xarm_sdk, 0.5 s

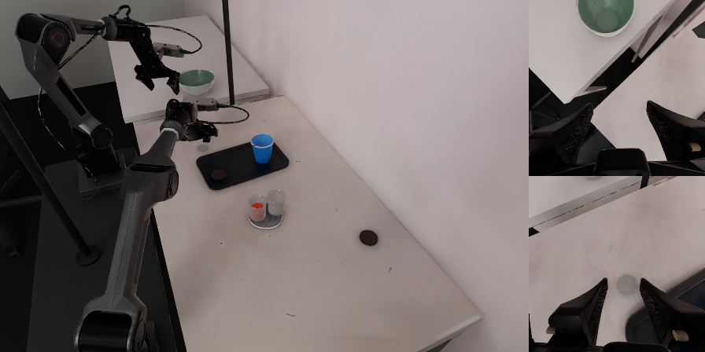R 290 288 45, 26 53 -80, 89 -45 -1, 52. L 232 480 141, 21 24 -95, 76 -66 0, 94. Camera 142 -600 702, 29 67 -69, 92 -39 0
right.set_servo_cartesian([290.3, 287.8, 44.5, -179.0, -36.5, 62.4])
right.set_gripper_position(475)
left.set_servo_cartesian([232.1, 479.6, 140.8, 179.7, -18.4, 49.1])
left.set_gripper_position(849)

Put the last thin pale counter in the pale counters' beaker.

right.set_servo_cartesian([292.6, 288.5, 66.4, -179.4, -38.5, 62.6])
right.set_gripper_position(476)
left.set_servo_cartesian([231.2, 479.5, 142.1, 179.8, -18.4, 49.2])
left.set_gripper_position(850)
